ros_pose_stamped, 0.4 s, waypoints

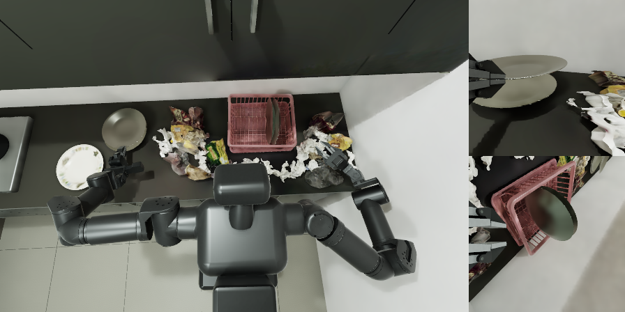R 334 -393 210, 80 49 -34, 59 -66 46, 22. L 386 583 106, 91 9 -42, -41 -10 -91, 2. Camera -28 18 1238, 30 -1 -95, -3 -100 0
right_pose: {position: {x: 0.3344, y: -0.3927, z: 0.2103}, orientation: {x: -0.707, y: -0.414, z: -0.573, w: 0.007}}
right_gripper: {position: 0.0219}
left_pose: {position: {x: 0.3864, y: 0.5834, z: 0.1060}, orientation: {x: -0.638, y: 0.548, z: -0.375, w: 0.390}}
left_gripper: {position: 0.0019}

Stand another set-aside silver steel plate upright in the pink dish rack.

right_pose: {position: {x: 0.3345, y: -0.3926, z: 0.2102}, orientation: {x: -0.707, y: -0.414, z: -0.573, w: 0.007}}
right_gripper: {position: 0.0218}
left_pose: {position: {x: 0.3951, y: 0.4570, z: 0.1979}, orientation: {x: -0.681, y: 0.446, z: -0.486, w: 0.317}}
left_gripper: {position: 0.0000}
